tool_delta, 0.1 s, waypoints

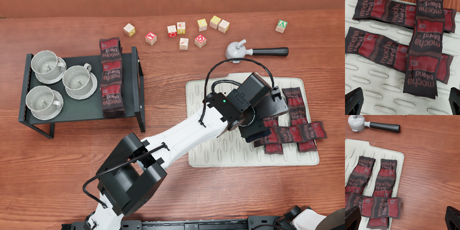R 463 646 250, -14 72 68, 98 1 20, 77. L 223 765 272, 60 79 15, 25 -1 -97, 78. Camera 895, -3 94 35, 100 3 0

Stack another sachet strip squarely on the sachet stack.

R500499500500500500501 L516516535492501509501
